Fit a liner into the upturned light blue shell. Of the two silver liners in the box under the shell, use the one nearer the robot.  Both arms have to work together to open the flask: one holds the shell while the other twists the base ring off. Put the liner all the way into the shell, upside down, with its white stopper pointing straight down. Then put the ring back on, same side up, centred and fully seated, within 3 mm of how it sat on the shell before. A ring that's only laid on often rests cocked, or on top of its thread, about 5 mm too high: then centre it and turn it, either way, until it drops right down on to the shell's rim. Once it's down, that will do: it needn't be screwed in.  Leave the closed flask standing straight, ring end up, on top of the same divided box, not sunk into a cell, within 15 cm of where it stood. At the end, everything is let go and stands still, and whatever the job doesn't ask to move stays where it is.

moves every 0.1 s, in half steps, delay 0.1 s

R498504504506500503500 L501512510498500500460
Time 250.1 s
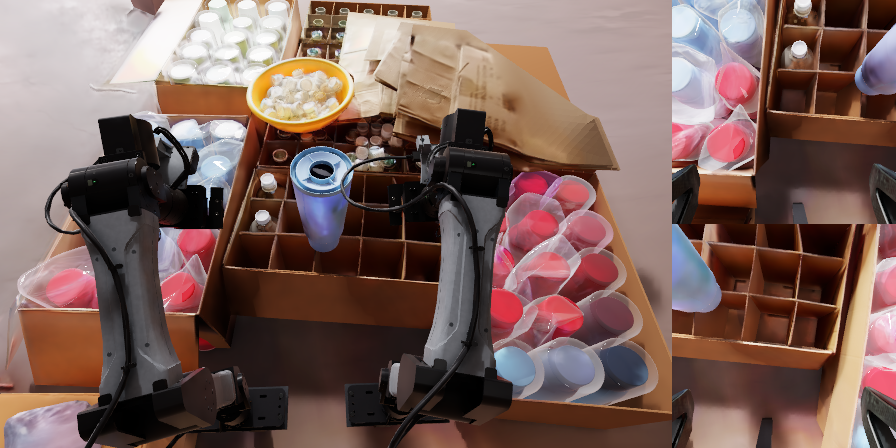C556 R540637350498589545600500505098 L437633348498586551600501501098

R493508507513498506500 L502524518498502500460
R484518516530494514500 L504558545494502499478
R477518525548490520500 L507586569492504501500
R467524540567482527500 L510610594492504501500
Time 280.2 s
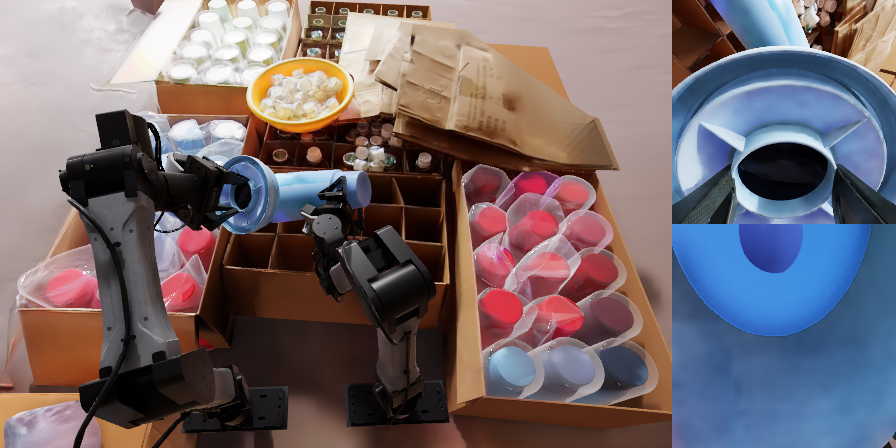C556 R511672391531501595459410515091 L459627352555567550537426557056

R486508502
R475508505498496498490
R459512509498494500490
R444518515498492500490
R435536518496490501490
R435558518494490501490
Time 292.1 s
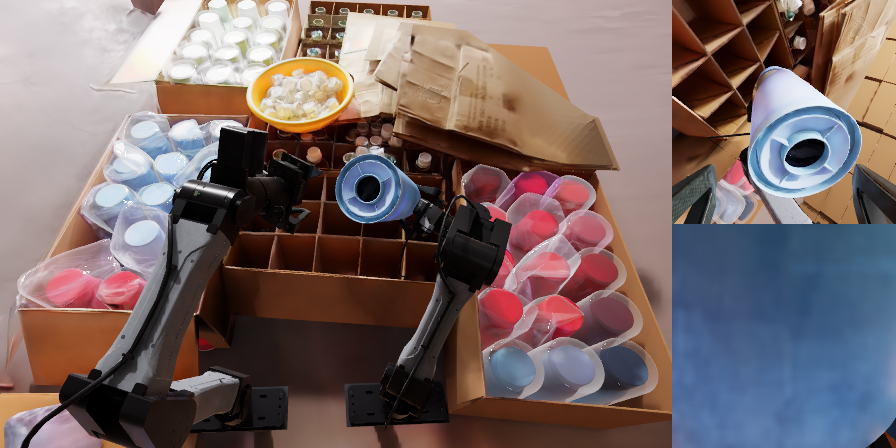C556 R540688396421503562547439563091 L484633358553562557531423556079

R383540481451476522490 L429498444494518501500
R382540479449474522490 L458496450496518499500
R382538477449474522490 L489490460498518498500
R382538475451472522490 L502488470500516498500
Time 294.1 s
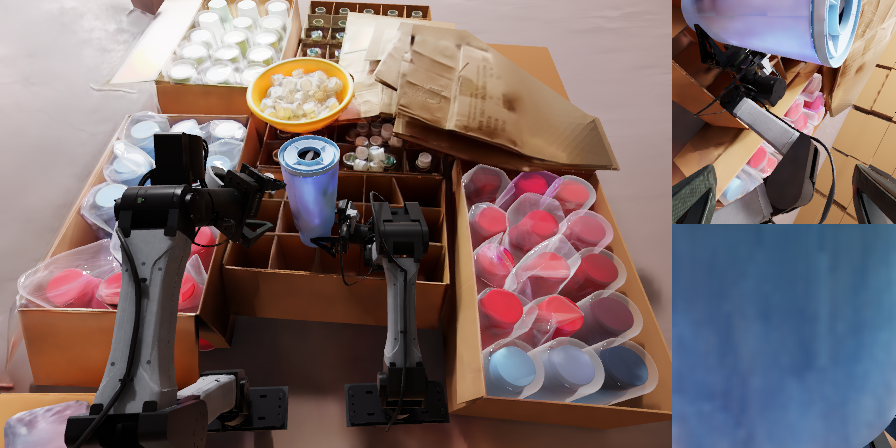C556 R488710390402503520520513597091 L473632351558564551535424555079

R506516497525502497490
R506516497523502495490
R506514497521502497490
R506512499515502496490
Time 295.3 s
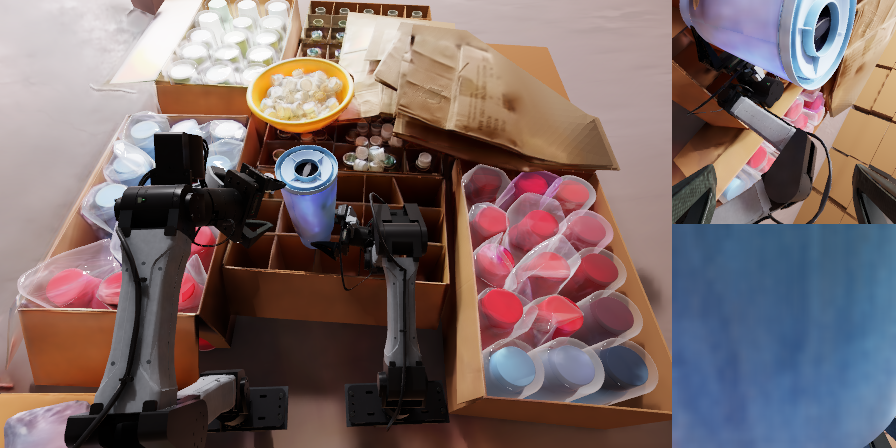C556 R488710389402502519519498598091 L473632351558564551535424555079

R504508502492504501490
R504508502494504501490
R504506502494502499490
R502506500
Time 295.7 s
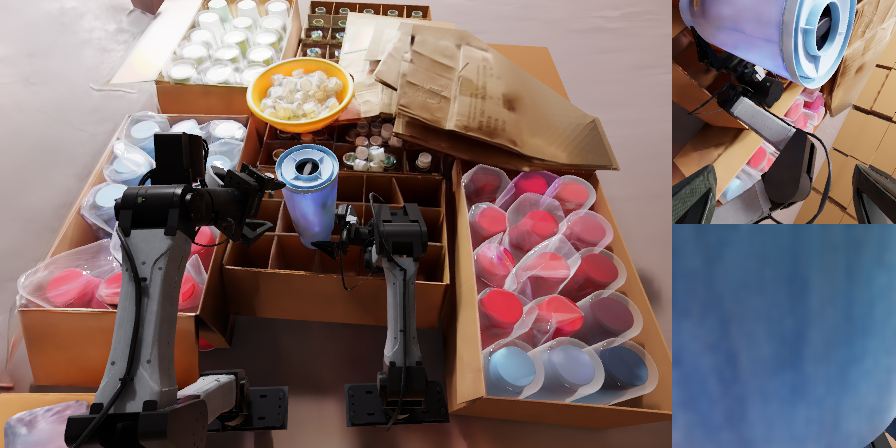C556 R488711389402501519519500598091 L473632351558564551535424555079

R502506500
R502506500
R502506500
R500504500
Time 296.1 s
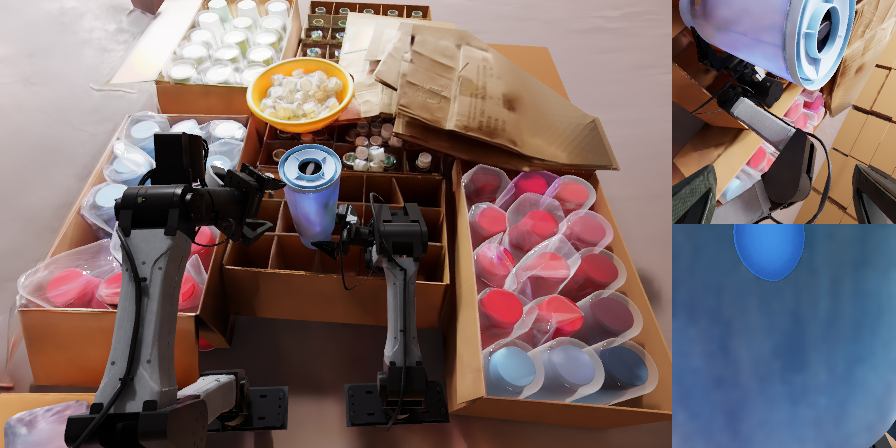C556 R488711389402502519519500598091 L473632351558563552535424555079

R500504500
R500502500496502499514
R500500500496502499509
R506496499496502499508
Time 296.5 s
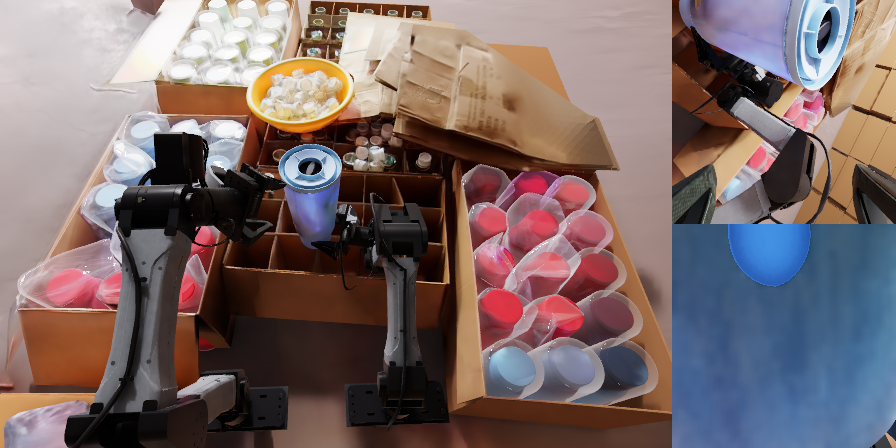C556 R489711389402502520520501598094 L473632351558564551535424555079

R503488492498500498500
R511482489
R520472486502500496500
R531462482502500496500
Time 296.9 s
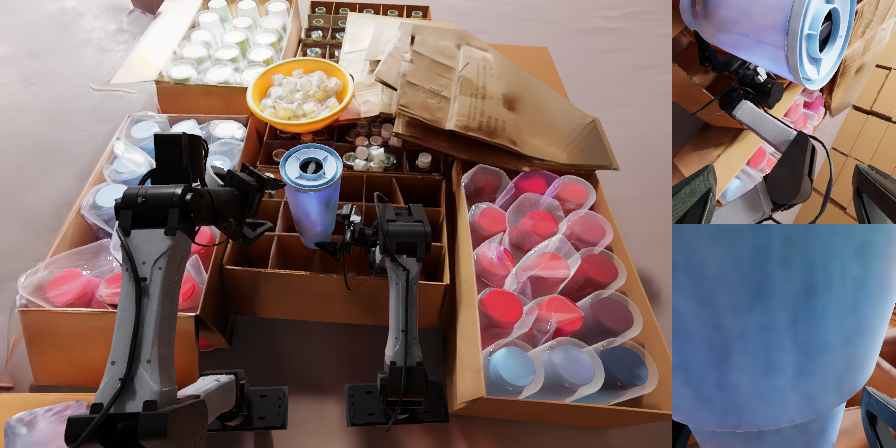C556 R493712390403503524524504597098 L473632351558564551535424555079

R533454478504500497500
R544448469506498497500
R550448460508496499500
R542456457506494499500
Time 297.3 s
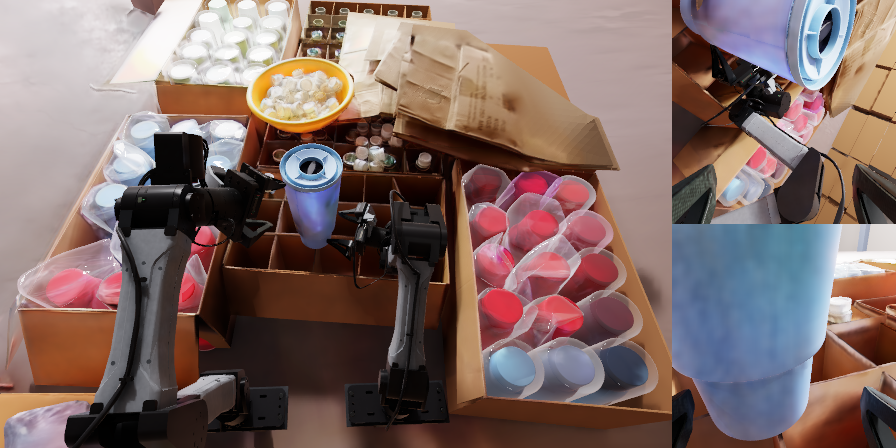C556 R502708389405506532532505594098 L473632351558564552535424555079

R532462456506490501500
R503470462506486501500
R484474466508482501500
R474478470506480503500
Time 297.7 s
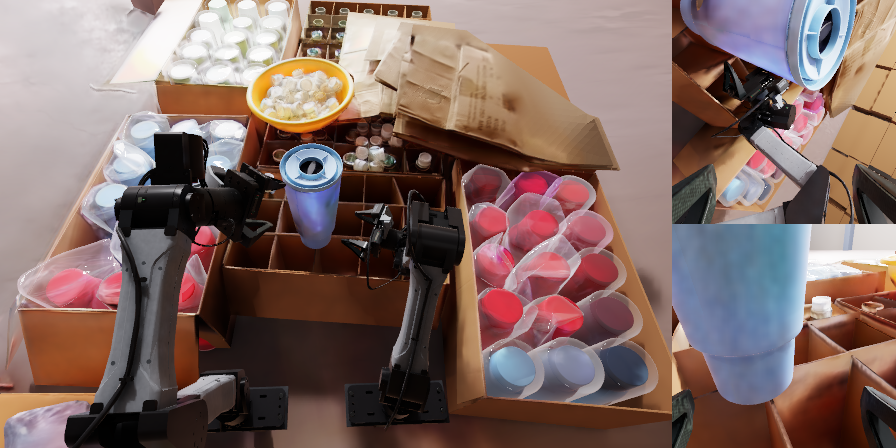C556 R511706387407507537537504593098 L473632351557564552535424555079

R471476472506480503500
R473474474508482503500
R473474474508482503500
R479476479508486501500
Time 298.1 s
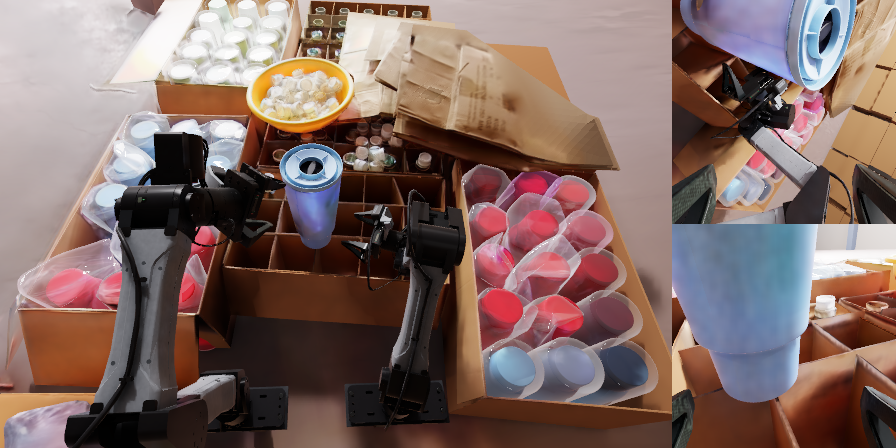C556 R511706386407506535535504593098 L473632351557564552535424555079

R482480486506488501500
R489488493504492501500
R497500496
R500506500
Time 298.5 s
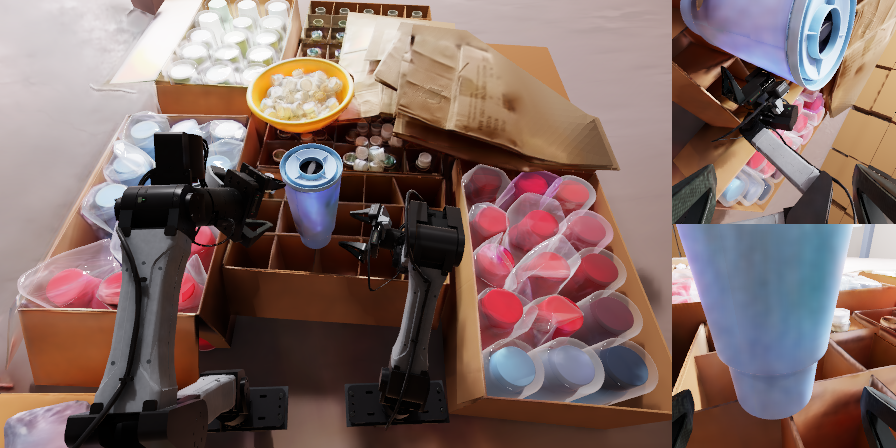C556 R508702384404504529529501596098 L473632351557564552535424555079

R502506502
R502506502
R502506502
R502504502
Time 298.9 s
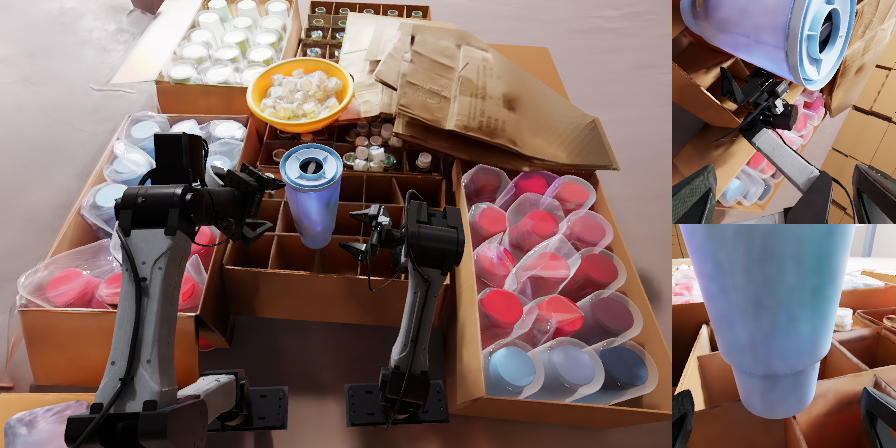C556 R508702383404504529529502596098 L473632351557564552535424555079

R502504502
R502504502
R502504502
R502504502
R502504502
R500504502
R500502502
hold
R502504502
R502504502
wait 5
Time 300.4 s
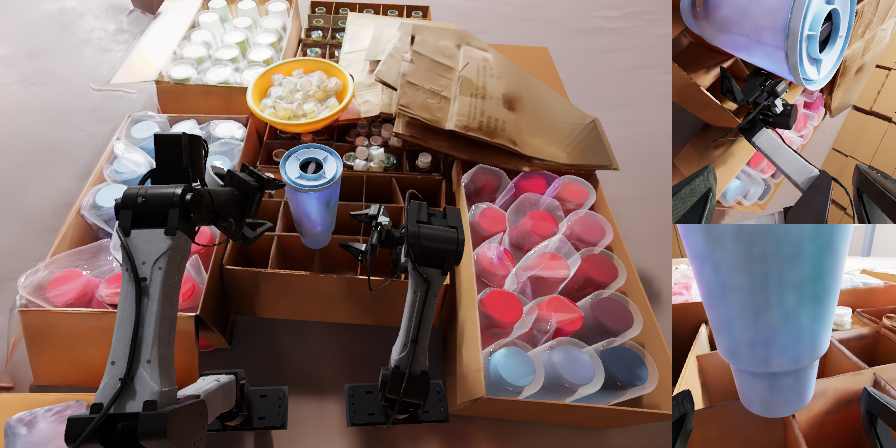C556 R508703384405505529529502596098 L473632351557564552535424555079

hold
hold
hold
hold
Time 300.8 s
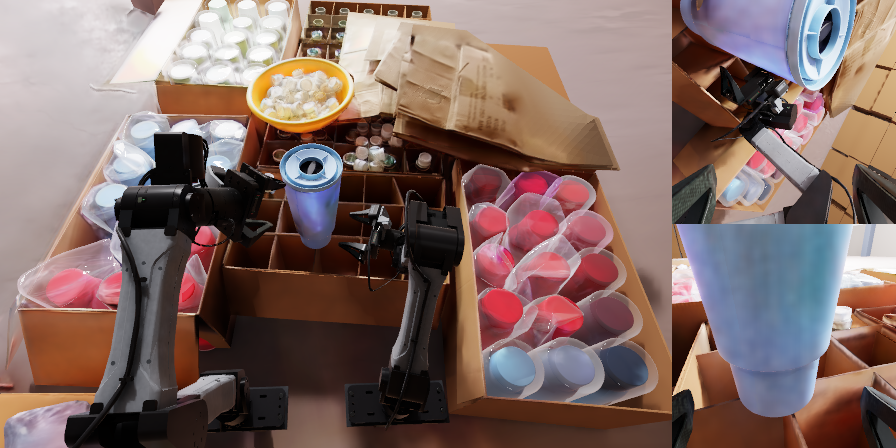C556 R508703384405505529529502596098 L473632351557564552535424555079

hold
hold
hold
hold
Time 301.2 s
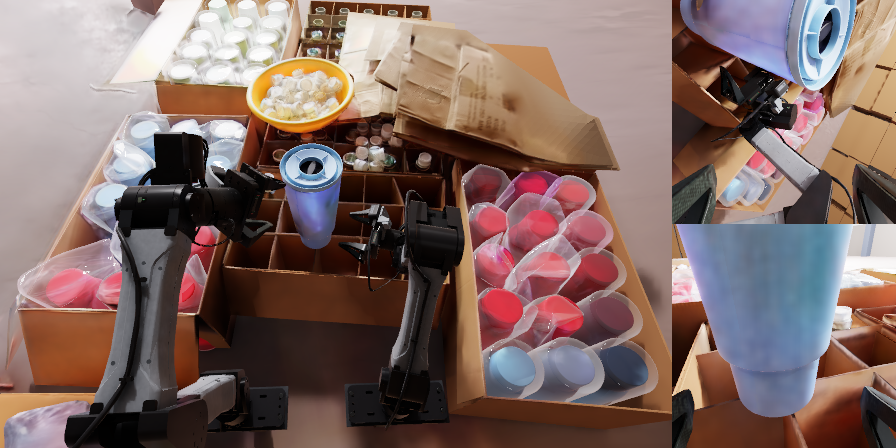C556 R508703384405505529529502596098 L473632351557564552535424555079

done
